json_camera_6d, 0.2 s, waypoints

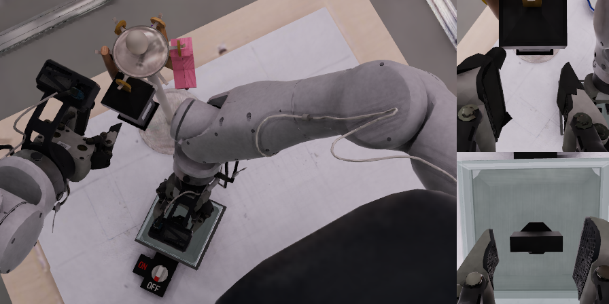R -94 131 1023, -25 69 68, -91 -41 9, 59. L -181 -40 779, 31 -47 83, 90 43 -9, 35. Camera 1134, 0 -21 -98
{"right": {"position": [-0.094, 0.131, 1.023], "rotation": [-0.339, 0.599, -0.725, -0.908, -0.410, 0.086], "gripper": 0.059}, "left": {"position": [-0.181, -0.040, 0.779], "rotation": [0.313, -0.771, -0.555, 0.898, 0.430, -0.090], "gripper": 0.035}}

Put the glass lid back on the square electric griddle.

{"right": {"position": [-0.090, 0.126, 1.019], "rotation": [-0.340, 0.600, -0.724, -0.908, -0.409, 0.088], "gripper": 0.060}, "left": {"position": [-0.181, -0.040, 0.779], "rotation": [0.313, -0.771, -0.555, 0.899, 0.429, -0.090], "gripper": 0.036}}
